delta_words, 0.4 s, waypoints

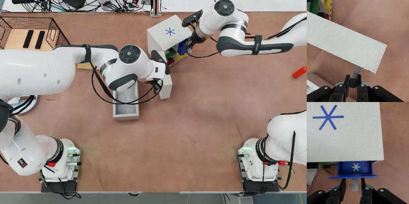R 200 839 639, -16 95 27, 83 -1 55, 31. L 5 838 410, 24 96 16, 57 -1 -82, 17. Camera 1044, 0 94 34, 100 0 0

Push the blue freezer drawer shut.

R left 12 down 2 away 22 tipnear 1 L tipaway 1 close 17
